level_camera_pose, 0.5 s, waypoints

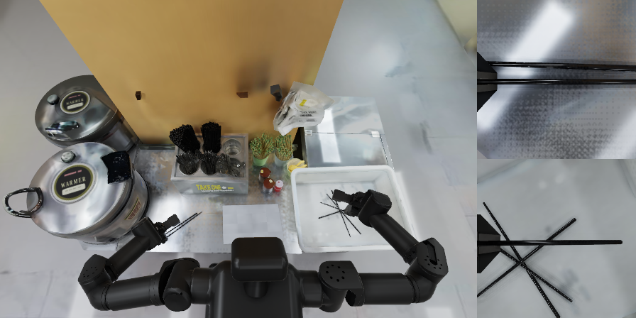R 526 1238 313, -2 100 1, 37 0 93, 5. L -416 1366 206, 0 100 0, 61 -1 -79, 6. Camera 1380, -1 90 44, 100 2 0
R631810328498600501537500593005 L396841302500600500561499421006

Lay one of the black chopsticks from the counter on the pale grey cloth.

R631810328498600501537500593000 L396829302500600500561499421000
